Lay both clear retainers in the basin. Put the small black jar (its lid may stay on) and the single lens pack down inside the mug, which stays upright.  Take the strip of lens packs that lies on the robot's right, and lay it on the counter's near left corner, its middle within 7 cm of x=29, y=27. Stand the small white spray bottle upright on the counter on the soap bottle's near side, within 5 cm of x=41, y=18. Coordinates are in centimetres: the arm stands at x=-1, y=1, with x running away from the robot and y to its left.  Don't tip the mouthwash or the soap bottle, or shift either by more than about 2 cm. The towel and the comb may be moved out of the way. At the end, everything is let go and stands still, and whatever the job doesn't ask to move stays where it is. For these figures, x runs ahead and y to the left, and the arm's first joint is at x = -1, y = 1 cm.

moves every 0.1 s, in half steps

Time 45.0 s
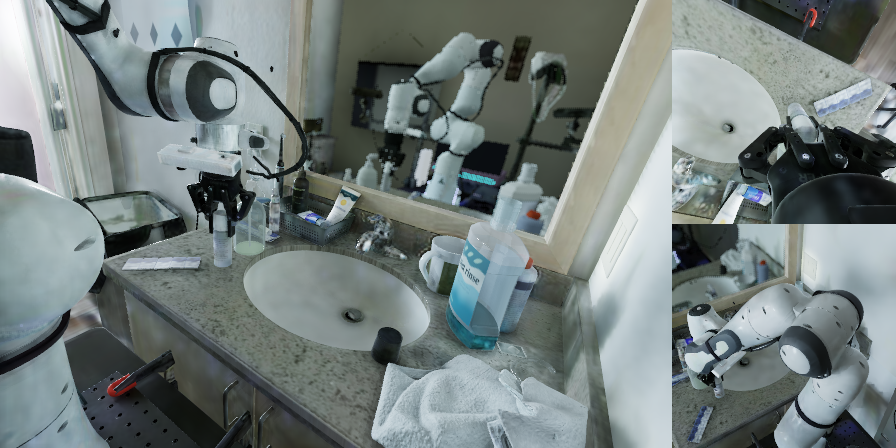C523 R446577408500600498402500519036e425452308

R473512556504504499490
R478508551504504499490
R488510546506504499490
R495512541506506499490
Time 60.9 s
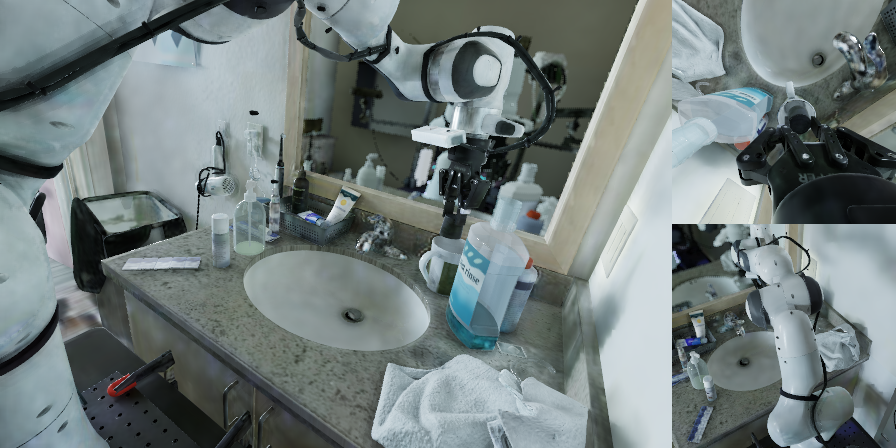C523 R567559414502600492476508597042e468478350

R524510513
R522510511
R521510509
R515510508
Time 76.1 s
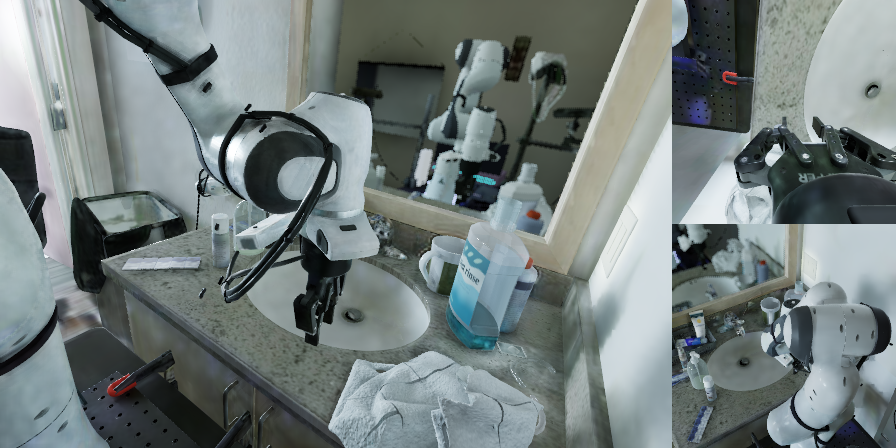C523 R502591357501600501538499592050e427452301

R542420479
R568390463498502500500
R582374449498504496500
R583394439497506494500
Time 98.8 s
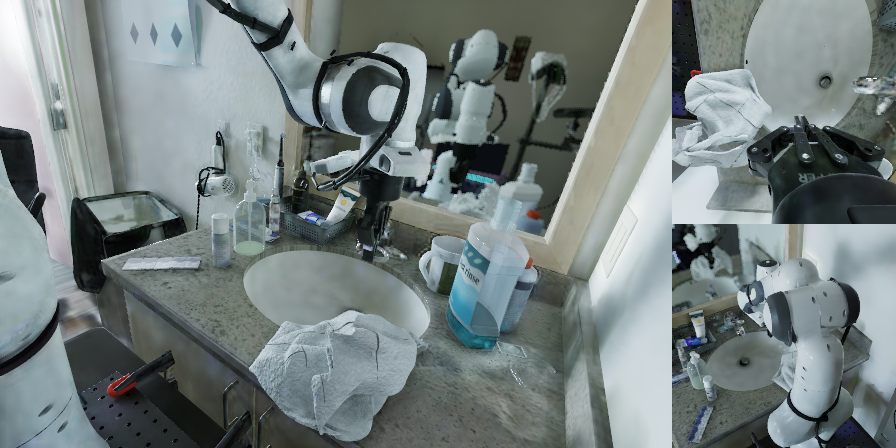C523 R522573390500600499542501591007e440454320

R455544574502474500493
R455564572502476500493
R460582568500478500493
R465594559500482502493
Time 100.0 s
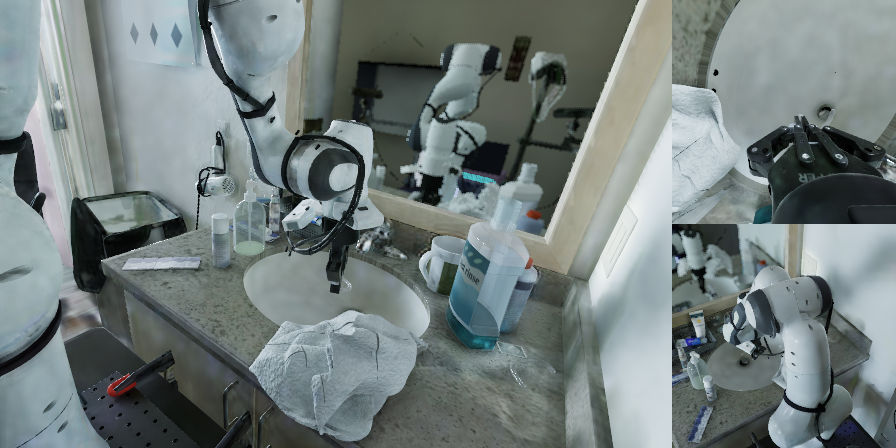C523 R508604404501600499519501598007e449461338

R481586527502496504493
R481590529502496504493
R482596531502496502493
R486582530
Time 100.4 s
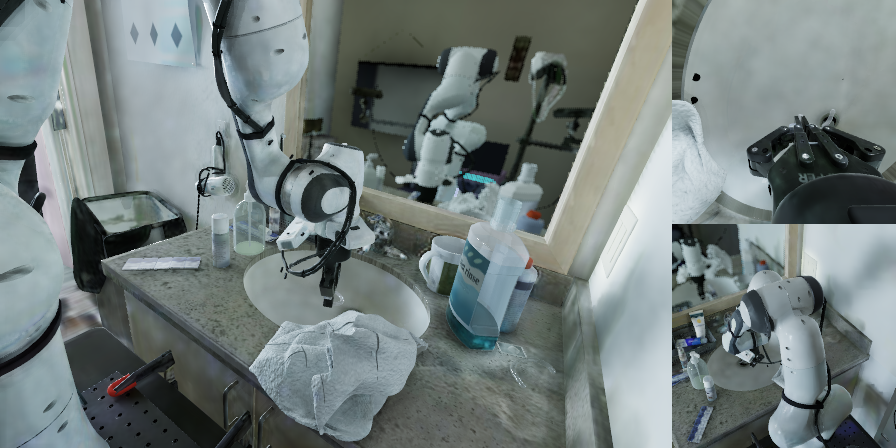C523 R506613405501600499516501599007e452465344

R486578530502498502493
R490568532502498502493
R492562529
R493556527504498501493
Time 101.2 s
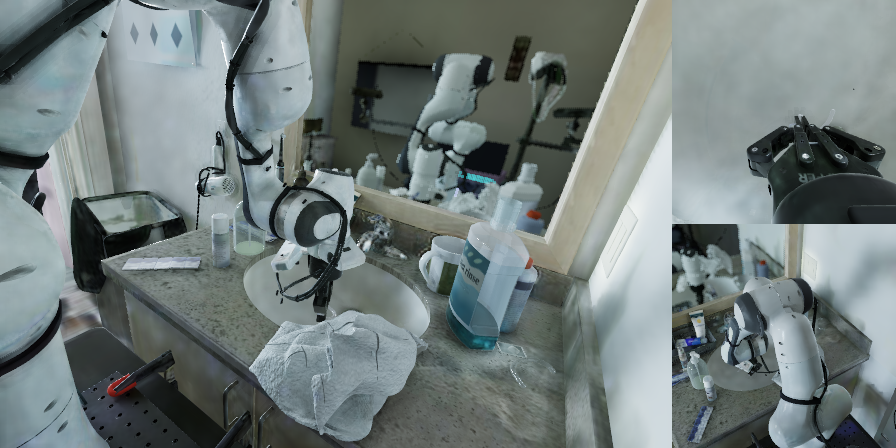C523 R503627408501600499513501599007e457472352

R495538523502500502493
R495538523
R495534521
R497528521
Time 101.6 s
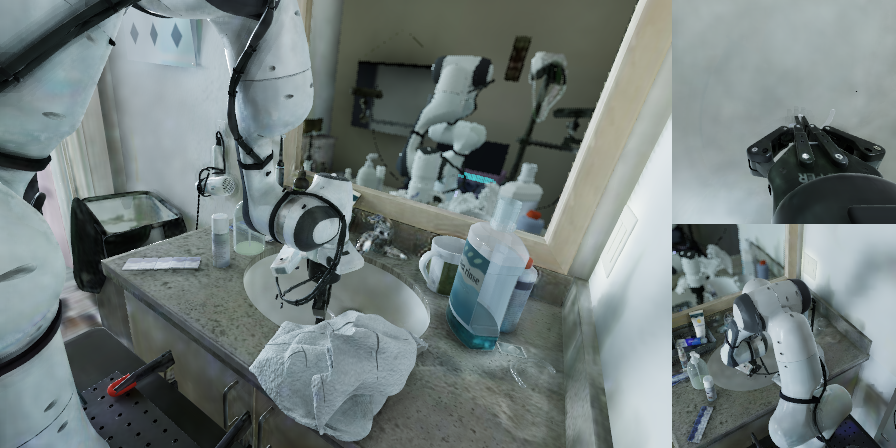C523 R502629408501600499512501599007e458474354

R498522518
R498520518
R498518518
R496518517
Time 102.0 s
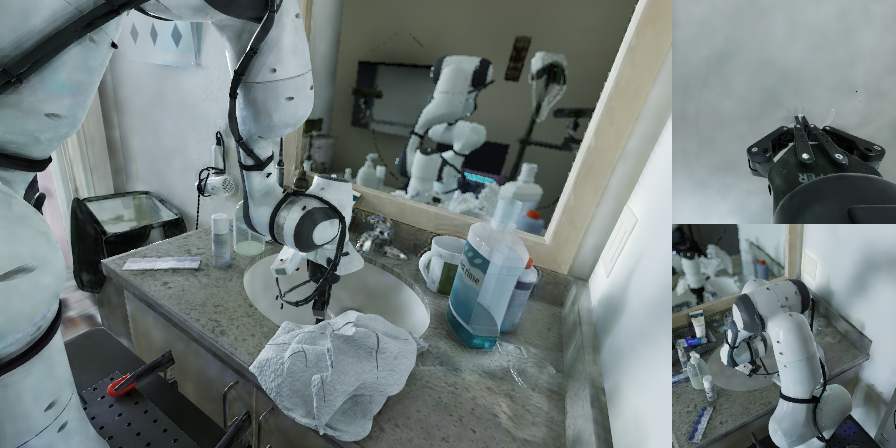C523 R502630409501600499512501599007e458474354

R498518514502502502524
R497514510502502502524
R501508506500500502523
R500502502500500500514
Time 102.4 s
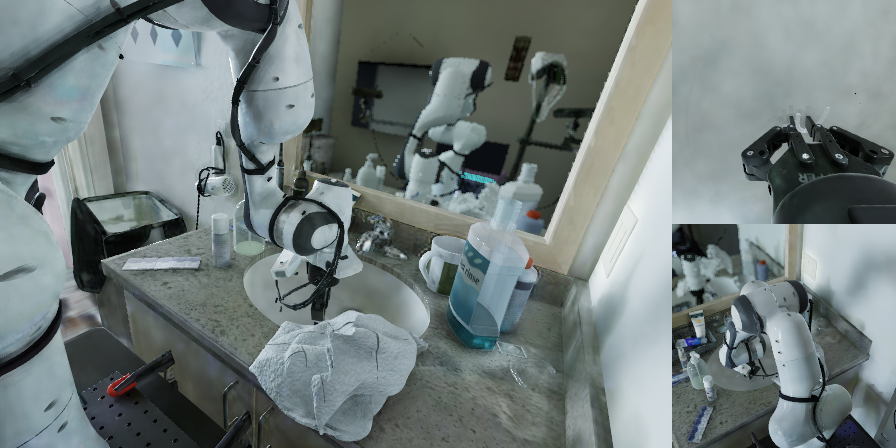C523 R502632411500600500512500599025e459476356

R502498500500500500505
R500496498
R500496498
R499496496
R499496496
R499496496
R499496496
R499496496
R499496496
R499496496
R499496496
R499496496
R499496496
R498496496
R498496496
R498498496
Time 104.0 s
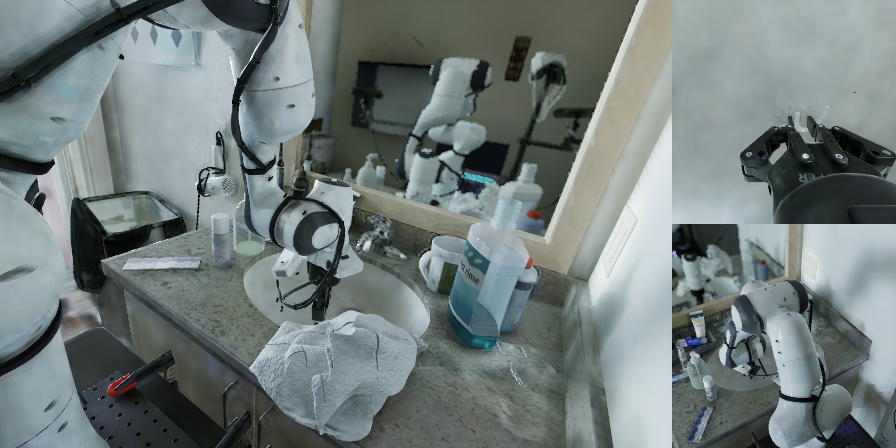C523 R502632411500600500513500599030e459476356

hold
hold
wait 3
R511456495500494498508
R521410487499488496508
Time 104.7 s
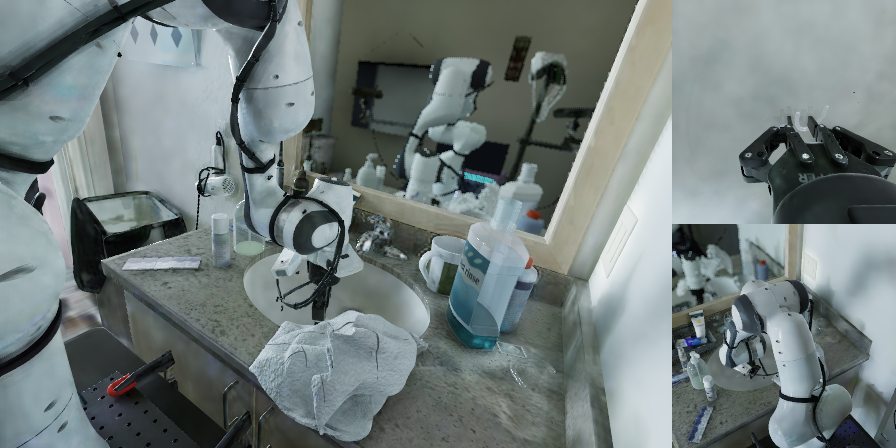C523 R502631411500600500512500599033e459476355

R529368478499484494505
R534344469499480494500
R532336464499480494500
R529338460499478494500
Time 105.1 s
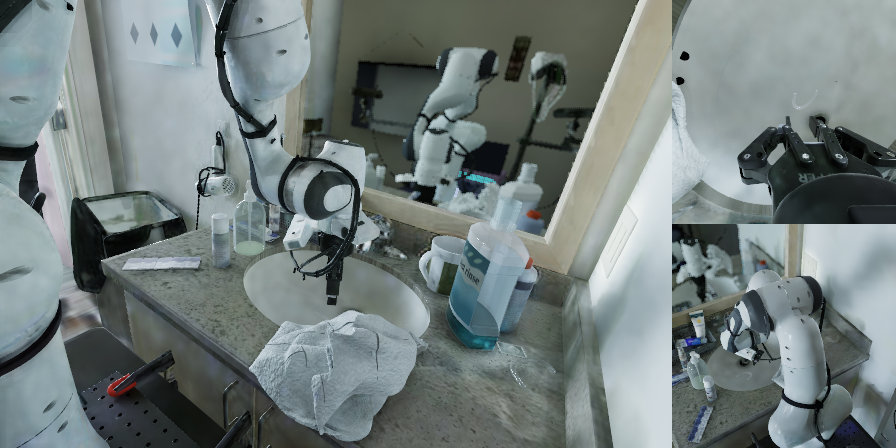C523 R508612409503600502504498600038e453466344

R529342460499478492500
R529346460499478492500
R538356449499474490500
R546366438499468490500
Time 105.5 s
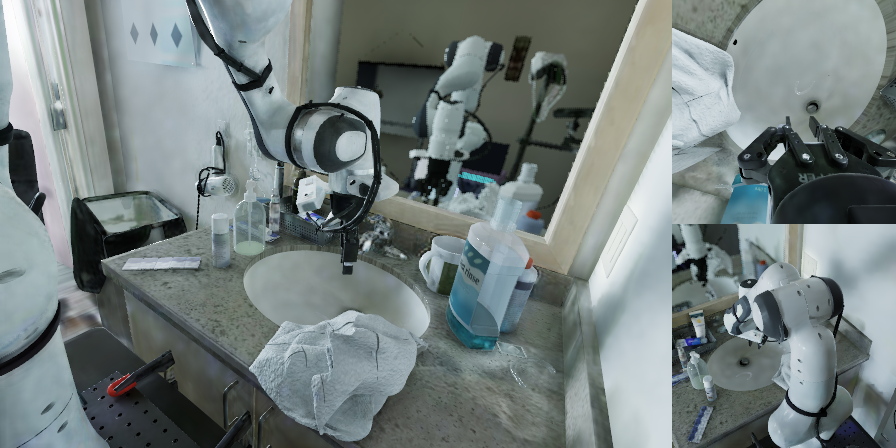C523 R514586404507600503491497600038e444456328

R553404425498466488500
R556436416498466488500
R556462414498466488500
R539482439497474492500
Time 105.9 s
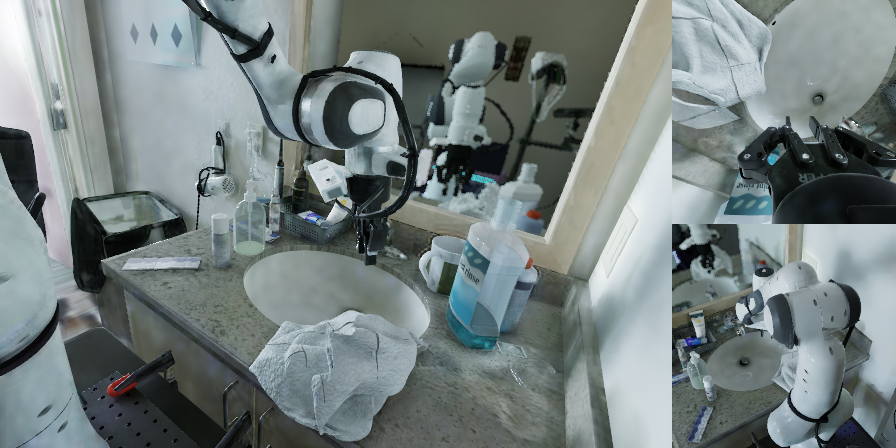C523 R521575394511599505476498597038e439453319

R541486442499474490500
R547488442500472488500
R556486434502468486500
R549490445502474488500
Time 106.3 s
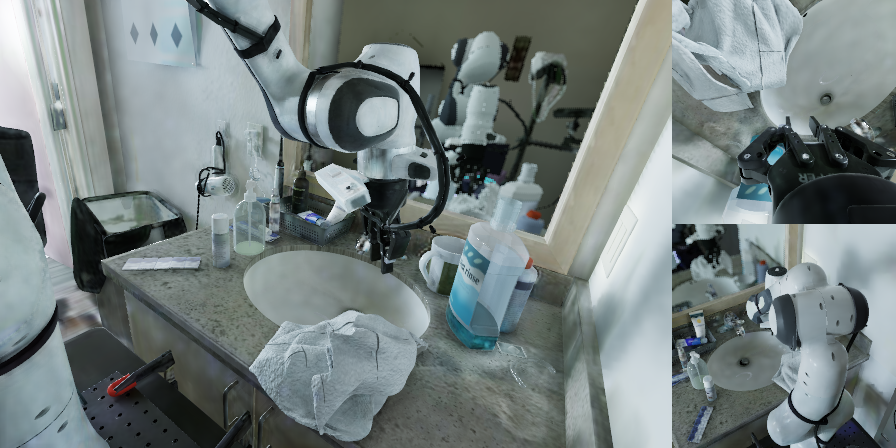C523 R528573383513599507462499592038e437453314

R551488443502474488500
R553486443502472486500
R560484436502468486500
R548488450502476488500
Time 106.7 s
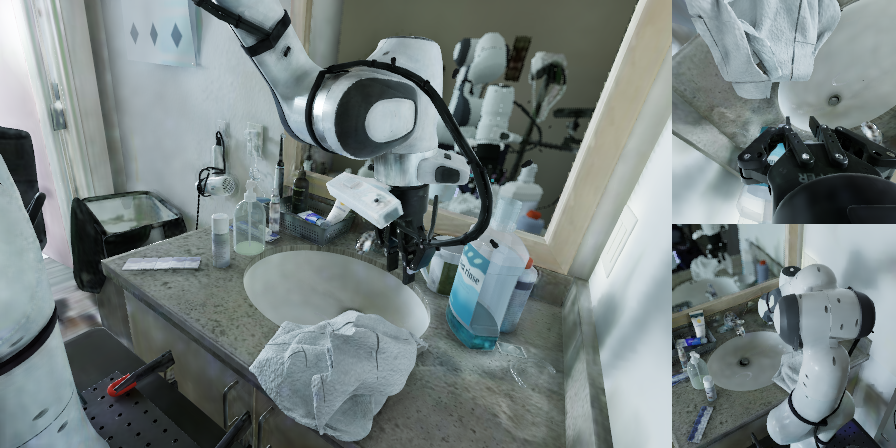C523 R534572374516598509451501587038e436452311

R550488449504474487500
R552488447504472487500
R561486440506468487500
R550488451505476489500
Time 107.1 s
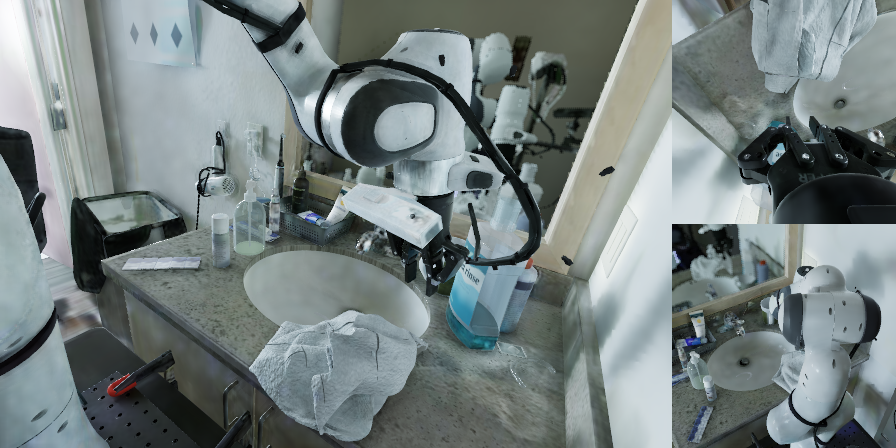C523 R541570364519597512438502578038e436452308

R556492452504476487500
R565496453504474485500
R576498448504468485500
R565502459502476488500
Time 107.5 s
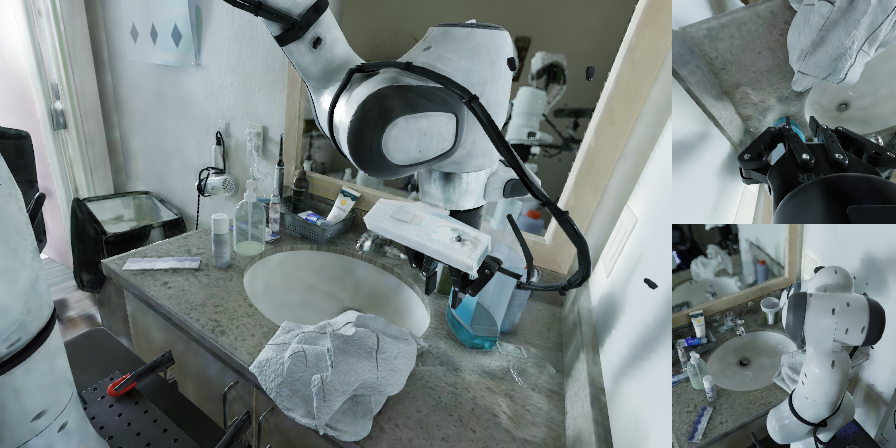C523 R547569355521596518428503569038e437453307

R576512464500476488500
R589520472500476486500
R605526470498472484500
R594524476496478486500
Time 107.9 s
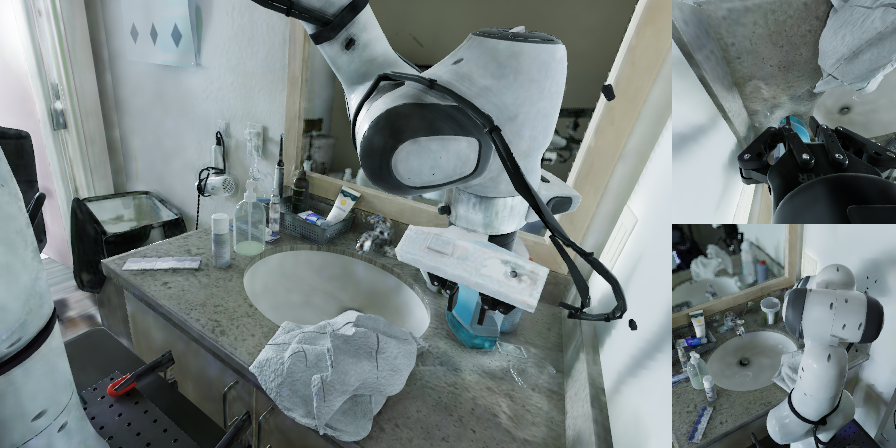C523 R555570349523594524420504559038e441453309

R600530477494478487500
R606534480496476486500
R616538475496472484500
R600534475495480489500
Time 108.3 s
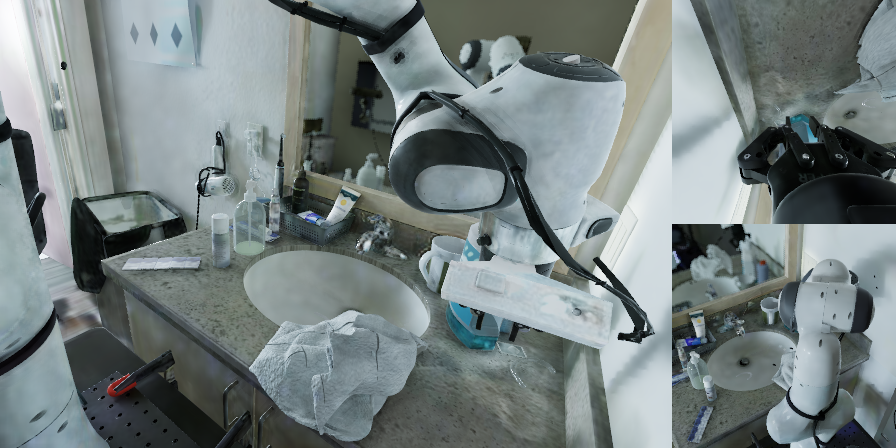C523 R565574345525593528414509550038e449456315

R593546498493484493500
R584556526493486495500
R582562544495488495500
R570554540496492497500
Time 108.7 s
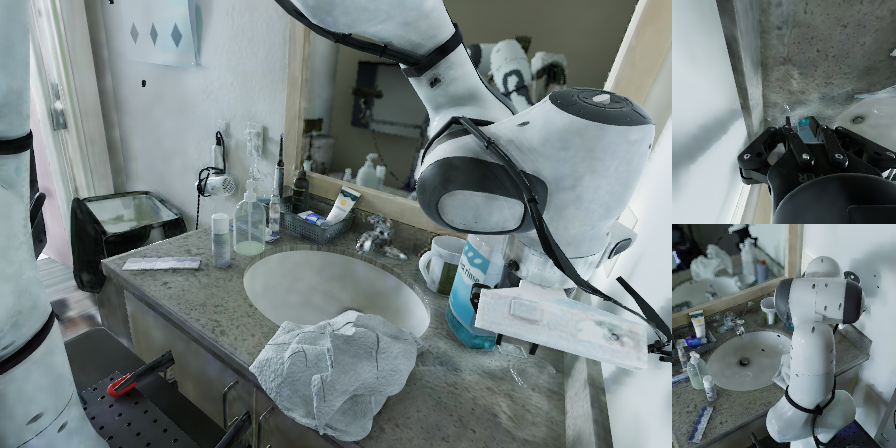C523 R573580347526592529411511544038e457460322

R561556533496496499500
R554552525
R547548522
R543544521
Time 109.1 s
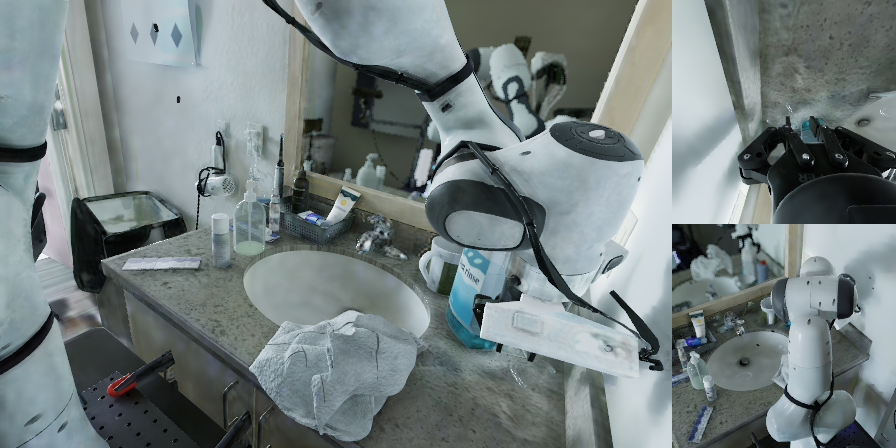C523 R577586351525593528410511542038e463464327

R541538519
R538532515
R536530514
R536528512497500494500
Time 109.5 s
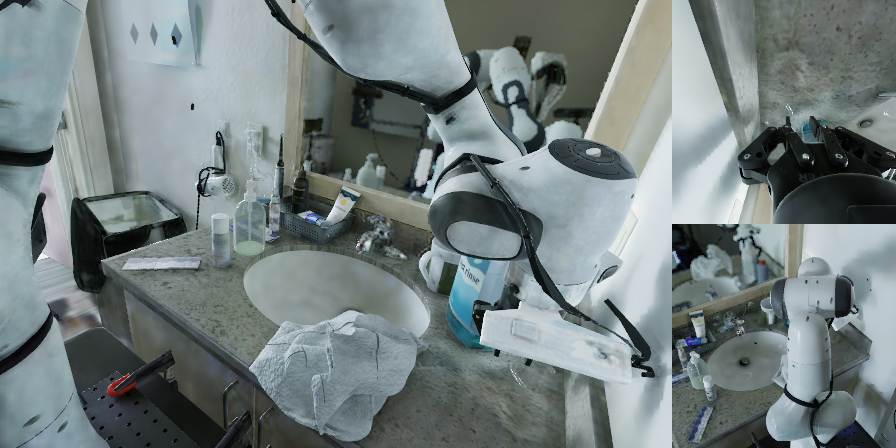C523 R578590353524593529410510542038e466466329

R536528512497500494500
R536528512497500494500
R534522510497500494500
R533518506497500494500
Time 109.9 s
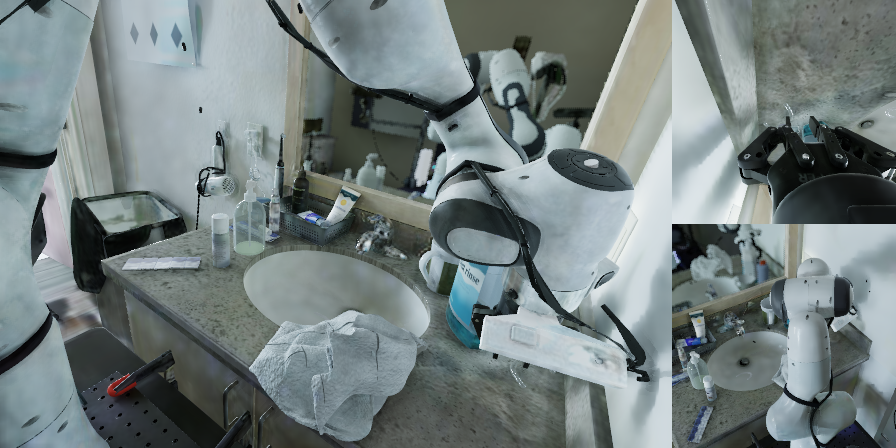C523 R579592354523593529410510542038e468467330

R531512504497502492500
R531510504497502492500
R529510504495502495500
R527510503495502495500
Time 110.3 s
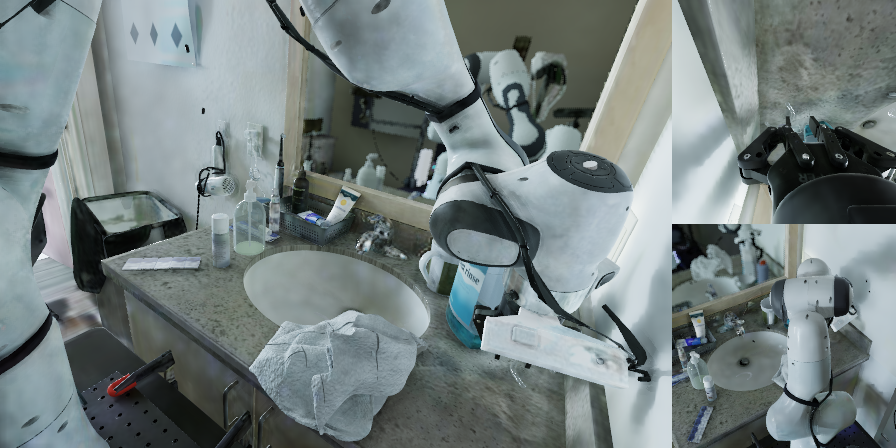C523 R580592354524593529410511542038e468468331

R523510503
R516510502
R510506503
R504502501
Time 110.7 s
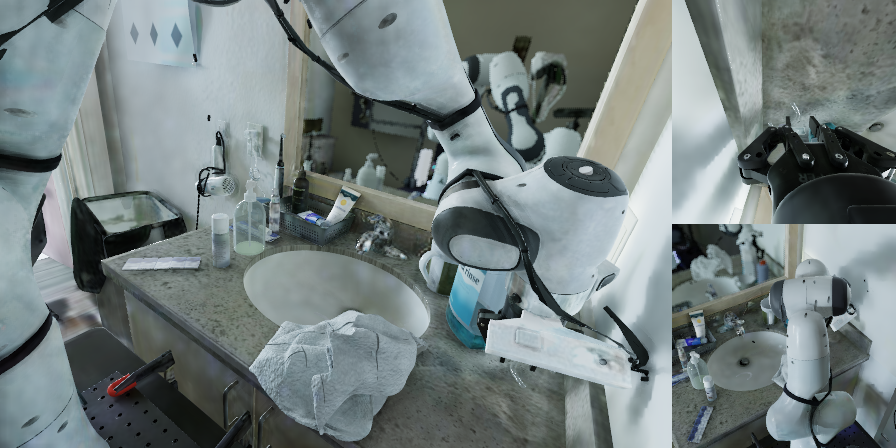C523 R583594354526593527410513542038e470469332

hold
R498496500
R496496501
R496496499
R496496499
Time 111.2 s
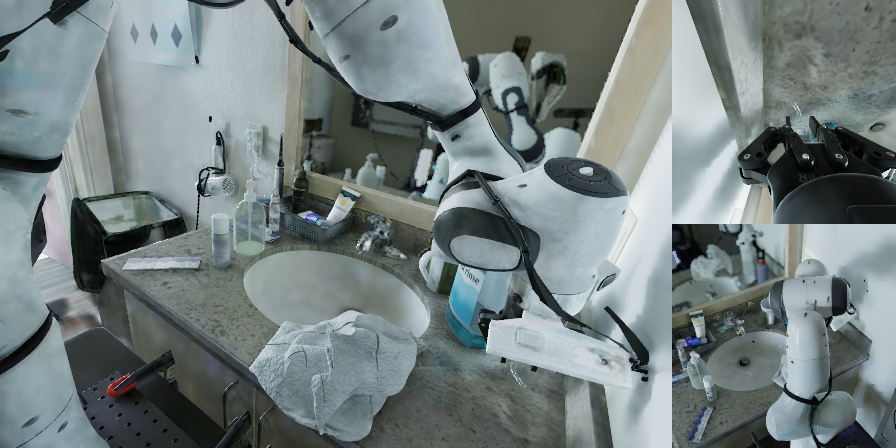C523 R583594354526593527410513542038e470470333

R496496499
R496496499
R496496499
R496496499
R496496499
R496496499
R496496499
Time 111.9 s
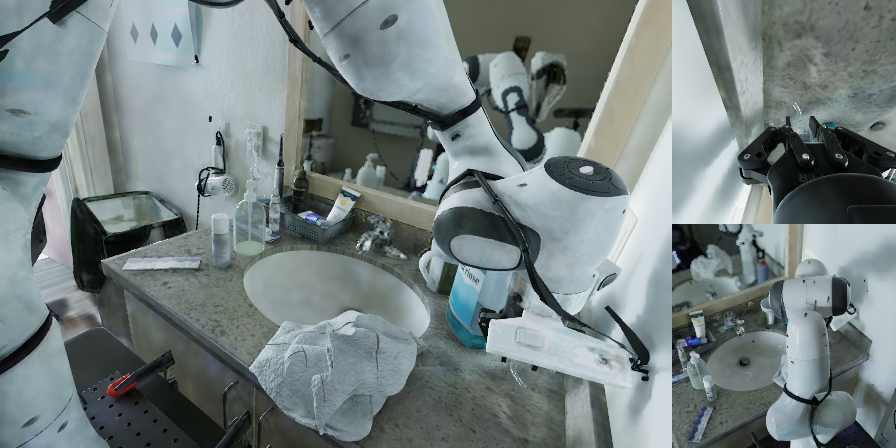C523 R583594355527593527410513542038e470470332

R496498499
R496500499
R496502499
R496502499
hold
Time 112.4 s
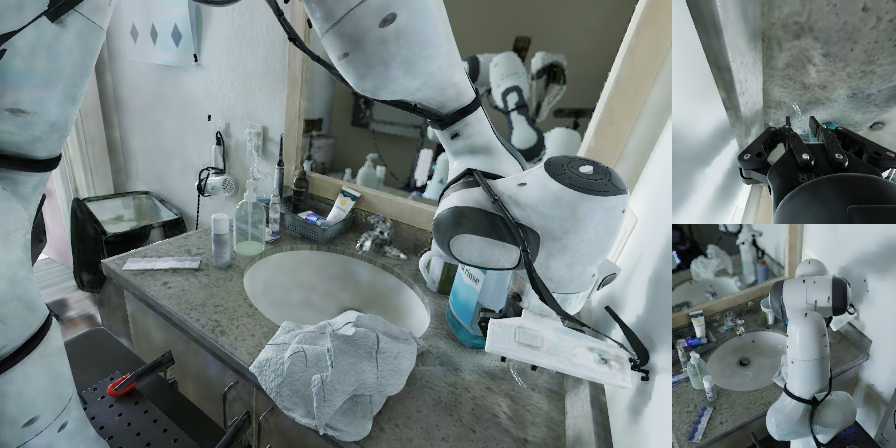C523 R583594354526593527410513542038e470469332

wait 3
R500508500
R500516498
R500518498
R502522500
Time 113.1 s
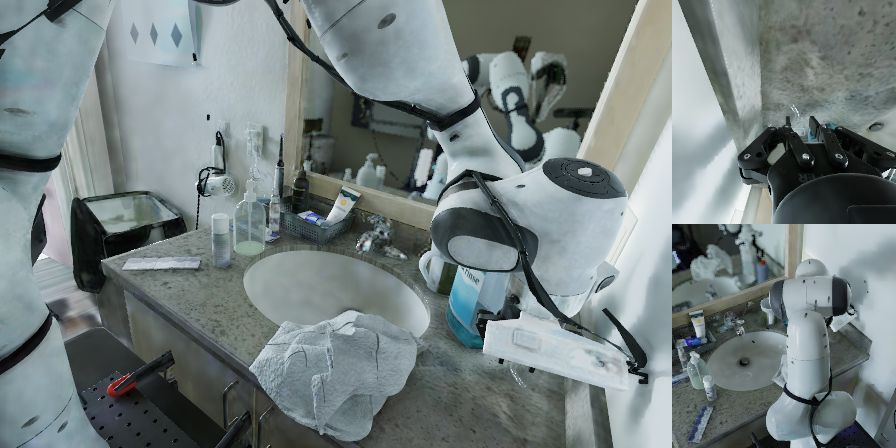C523 R582595354526593527410512543038e470469332

R504524501
R506524503
R508528503
R510530503
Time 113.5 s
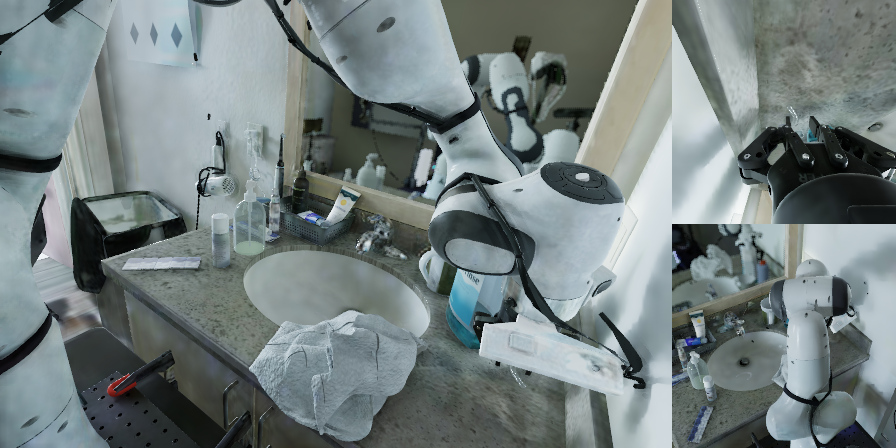C523 R581596354525593527411512543038e470470332

R512530502
R512524502
R514520502
R514516502
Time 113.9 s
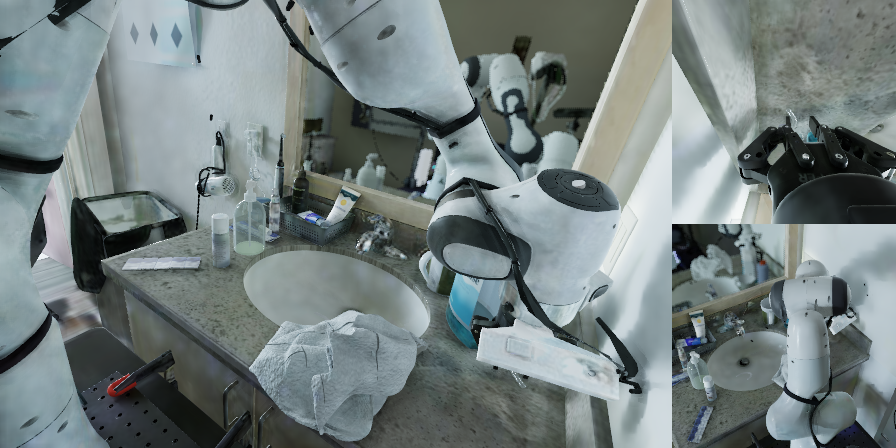C523 R581598354525593527411511543038e471470333

R514514502
R514514502
R514514502
R512510502
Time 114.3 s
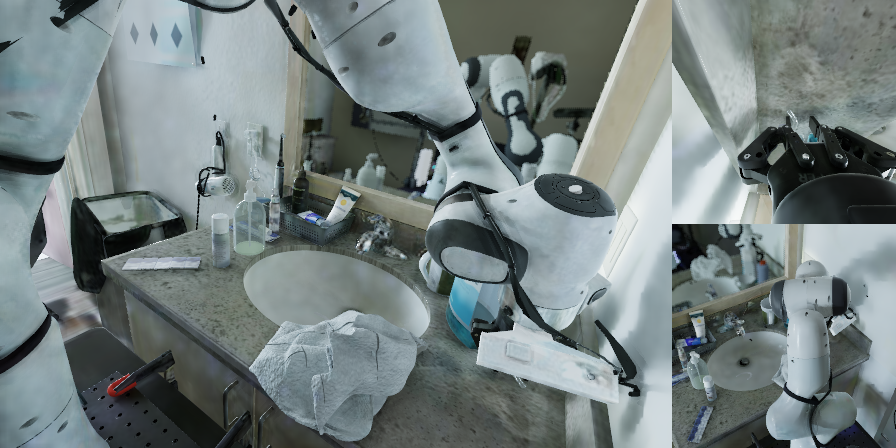C523 R581599354526593527410513542038e472471333

R510506503
R506506501
R502504502
hold
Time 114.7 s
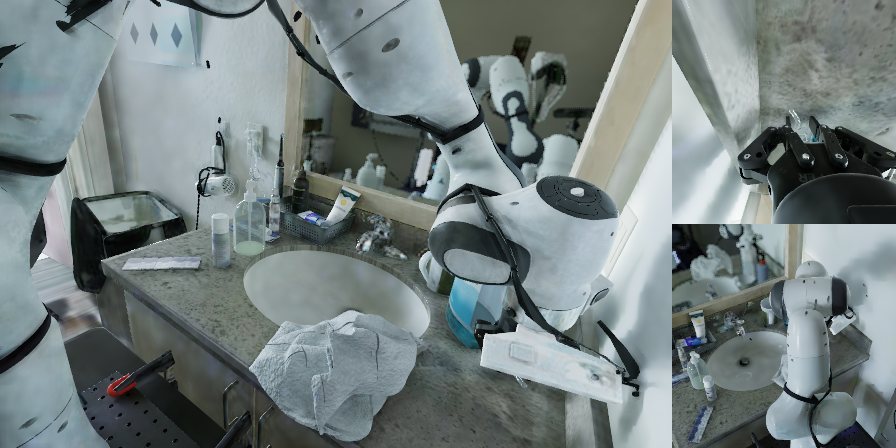C523 R583599354527592527410513542038e473472333

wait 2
R496500501
R496498501
R496498501500498502461
R496498501500498502461
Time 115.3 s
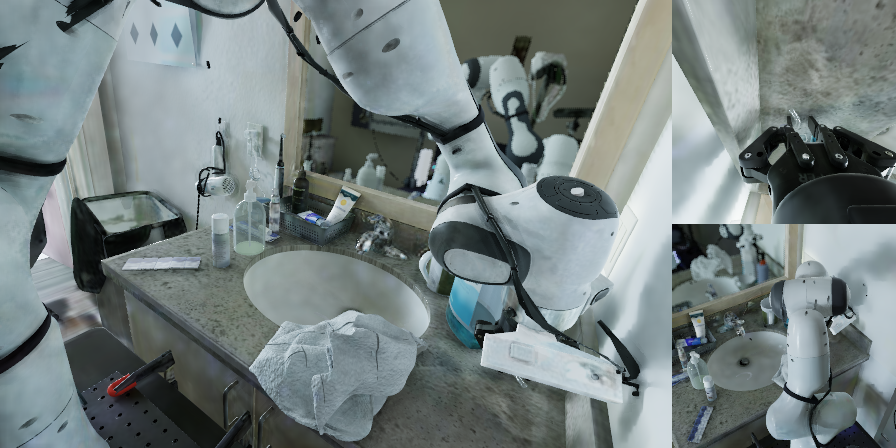C523 R583599354527592527410513542030e473472333

R496498499500498502465
R496498499500498502475
R496496499500498502483
R496496499500498502492
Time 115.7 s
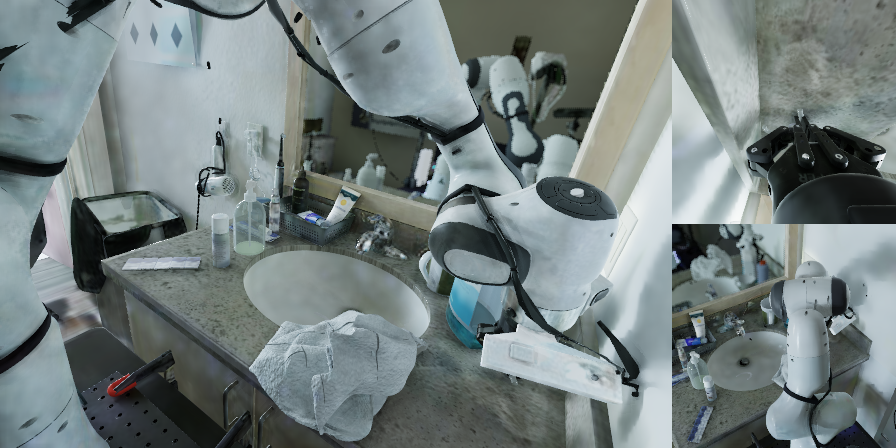C523 R583600354527593527410513542008e473472333

R496496499500498502492
R496496499500500502492
R496496499
R496496499
R496496499
R496496501
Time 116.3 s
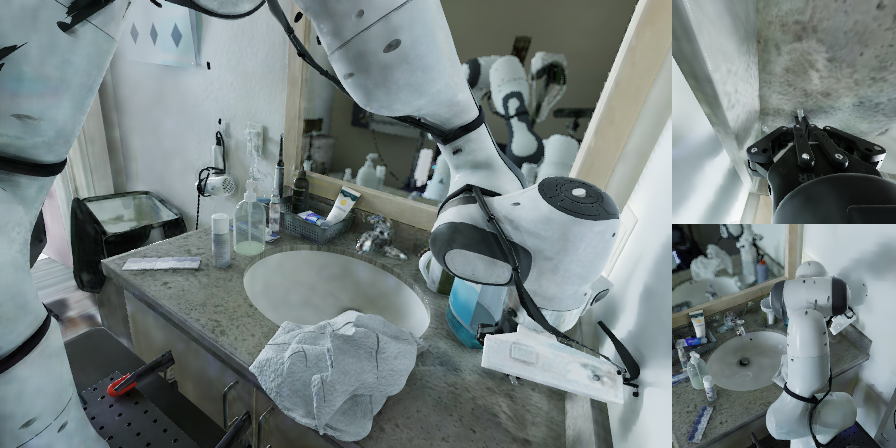C523 R583600354526593527410513542008e473472333

R498496500
R498496500
R498496500
R498496500
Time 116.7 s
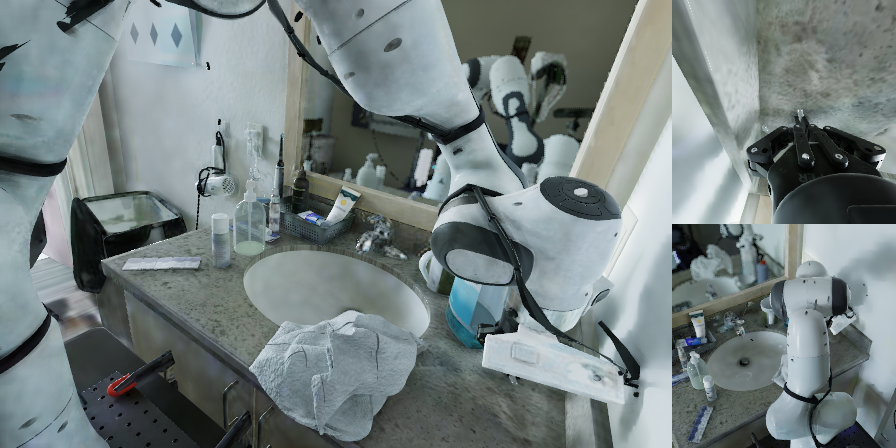C523 R583600354526593527410513541008e473472333

R498496500
R498496500
R498496502
R498496502
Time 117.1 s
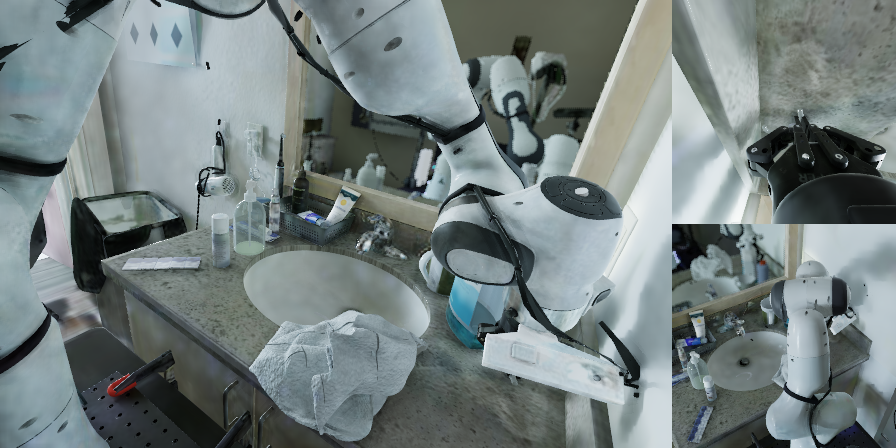C523 R583599354526593527410512542008e473472333

hold
hold
hold
hold
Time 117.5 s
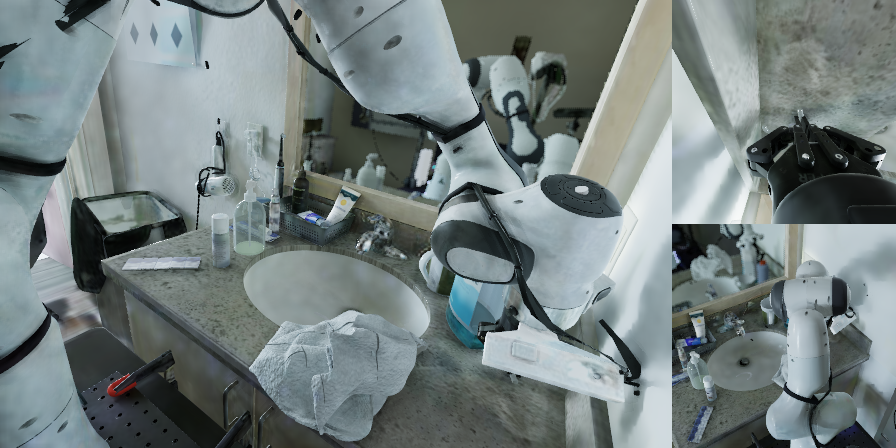C523 R583599354526593527410512542008e473472333

hold
hold
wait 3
R484468472
R469434447
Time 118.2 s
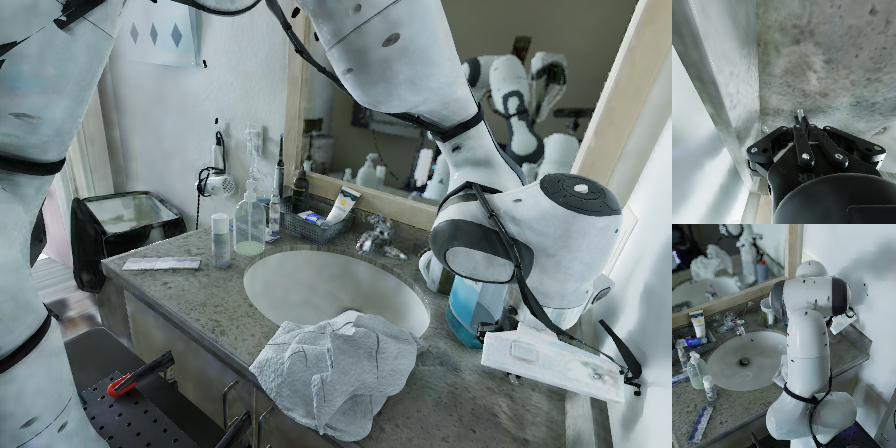C523 R582598353526593526410513542008e471470332

R449404430
R432384428504502501492
R408384457502510504492
R390392488503518506492
